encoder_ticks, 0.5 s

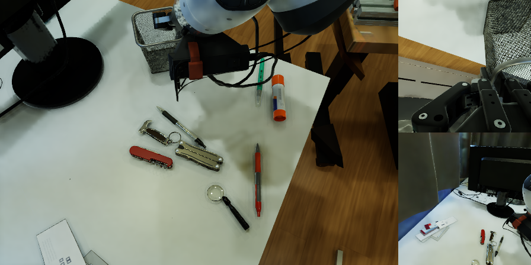R joints 89 53 -44 -105 -3 128 130, 336 -472 99, -58 -28 -76, 31 -95 12, 14. Camera 811 -398 544, -46 -4 -89, -8 100 0
3060,2648,1543,849,2009,3500,3523,14

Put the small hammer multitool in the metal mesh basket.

3086,2618,1520,843,1997,3476,3517,23
